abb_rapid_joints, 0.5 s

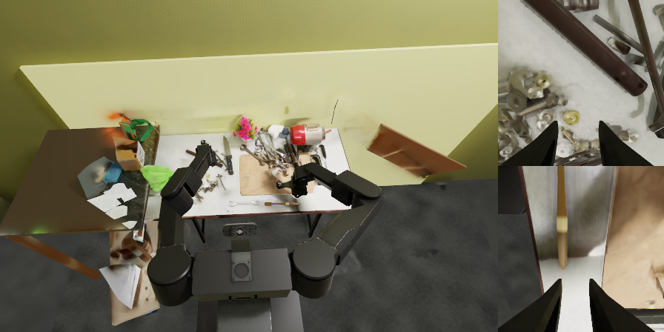R joints -72 45 94 -79 -57 50 60, 445 -263 77, 0 0 -100, 100 -1 0, 25. L joints 66 -9 -69 32 69 31 -69, 646 182 64, 15 4 -99, 18 -98 -1, 37. Camera -195 -30 1263, 57 0 -82, -4 -100 -2
T_ROB_R: MoveAbsJ [-71.9,45.2,93.8,-78.7,-56.9,49.7,60.3], vmax, fine, tool0;
T_ROB_R: g_MoveTo 24.9;
T_ROB_L: MoveAbsJ [66.2,-8.9,-68.5,31.9,68.9,30.9,-68.6], vmax, fine, tool0;
T_ROB_L: g_MoveTo 36.6;

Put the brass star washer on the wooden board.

T_ROB_R: g_MoveTo 25.2;
T_ROB_L: MoveAbsJ [63.6,-8.8,-67.9,30.2,69.7,29.7,-67.0], vmax, fine, tool0;
T_ROB_L: g_MoveTo 37.3;
